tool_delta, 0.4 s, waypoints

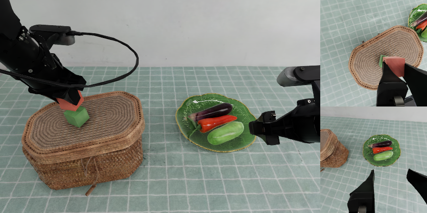R 222 309 286, -22 74 64, 97 8 24, 78. L -186 291 344, 16 92 35, 96 -5 -29, 29. Camera 517, 1 68 74, 100 -1 0

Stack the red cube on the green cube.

R500500500500500500501 L499499512499499499490
